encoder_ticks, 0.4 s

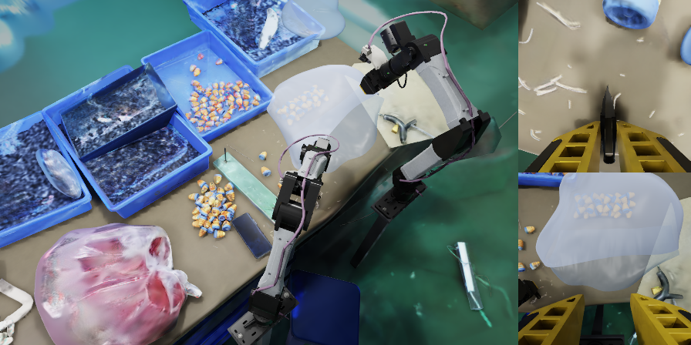R joints -13 77 97 -83 -6 -12, 272 -352 318, 47 0 -88, 1 -100 1, 42. L joints -61 130 99 -57 0 -98, 212 -72 14, 2 -1 -100, 60 -80 2, 13. Camera -168 474 1188, 40 -34 -85, -64 -77 0
1906,2920,3154,1100,1983,1915,42,1351,3533,3171,1400,2043,931,13

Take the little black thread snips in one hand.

1961,2907,3117,1123,2018,1990,40,1383,3222,2947,1525,1969,1447,11
